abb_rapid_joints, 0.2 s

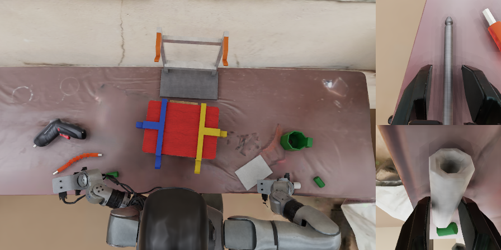R joints -1 -94 51 -29 -14 48 33, 90 -389 17, 2 -48 -88, 100 1 2, 24. L joints -17 -2 69 -28 -45 52 68, 73 405 17, -15 67 -73, 98 22 1, 30. Camera 158 2 860, 17 -1 -98, 4 -100 2
T_ROB_R: MoveAbsJ [-1.5,-94.0,50.5,-28.7,-14.2,48.1,33.3], vmax, fine, tool0;
T_ROB_R: g_MoveTo 24.2;
T_ROB_L: MoveAbsJ [-16.7,-1.6,68.7,-27.6,-44.8,51.8,67.8], vmax, fine, tool0;
T_ROB_L: g_MoveTo 29.9;

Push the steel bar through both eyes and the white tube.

T_ROB_R: MoveAbsJ [-0.3,-94.5,51.5,-28.2,-14.8,47.8,32.6], vmax, fine, tool0;
T_ROB_R: g_MoveTo 0.0;
T_ROB_L: MoveAbsJ [-16.5,-1.7,68.4,-27.0,-44.3,51.3,67.2], vmax, fine, tool0;
T_ROB_L: g_MoveTo 29.1;
